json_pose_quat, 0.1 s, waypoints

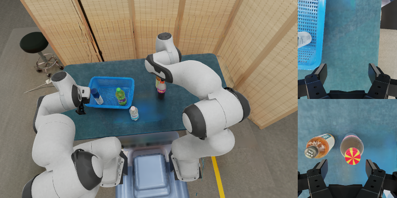R 478 -131 280, 1 -2 -100, -100 3 -1, 60. L 295 373 242, 0 1 -100, -100 -2 0, 64. Camera -174 -16 1162, 48 -2 -88, -6 -100 -2
{"right": {"position": [0.478, -0.131, 0.280], "rotation": [0.002, 0.696, -0.718, 0.012], "gripper": 0.060}, "left": {"position": [0.295, 0.373, 0.242], "rotation": [0.001, -0.714, 0.700, 0.003], "gripper": 0.064}}

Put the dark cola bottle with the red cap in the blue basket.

{"right": {"position": [0.470, -0.135, 0.274], "rotation": [-0.003, 0.702, -0.713, -0.001]}, "left": {"position": [0.294, 0.373, 0.241], "rotation": [0.002, -0.714, 0.700, 0.001]}}
